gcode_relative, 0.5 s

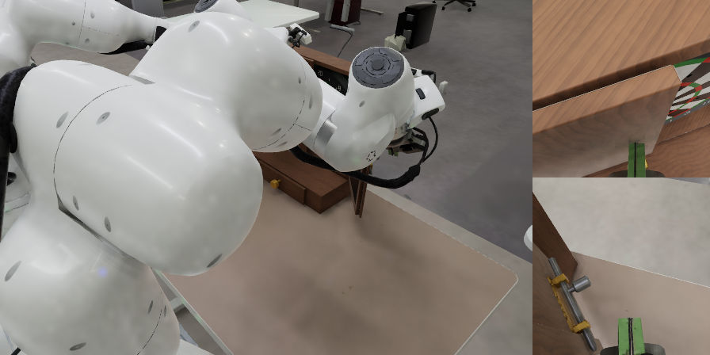R 611 -312 262, 64 21 -74, 32 -95 0, 0. L 658 15 257, 64 -20 -74, -29 -96 0, 1. Camera -81 -697 720, 54 61 -58, 75 -66 0

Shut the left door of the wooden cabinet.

T2 G91 G1 X0.0 Y0.5 Z0.3
